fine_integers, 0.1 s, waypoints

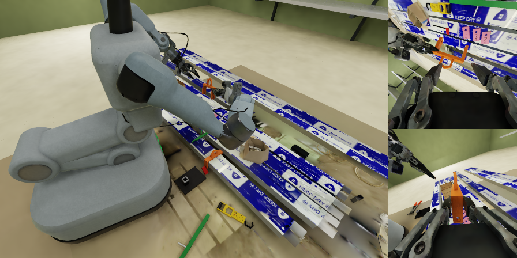R 473 175 357, -8 97 -25, 97 2 -23, 26. L 395 275 405, 62 -30 -72, -21 83 -52, 71. Camera -43 -671 973, 29 64 -71, 91 -41 0
47336,17453,35657,-14496,-12448,-8706,2608,39506,27508,40478,-4971,24184,-5964,7111

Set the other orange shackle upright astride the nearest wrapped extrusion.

47057,18338,35986,-13294,-15329,-9165,716,39464,27479,40449,-4962,24138,-6011,7180
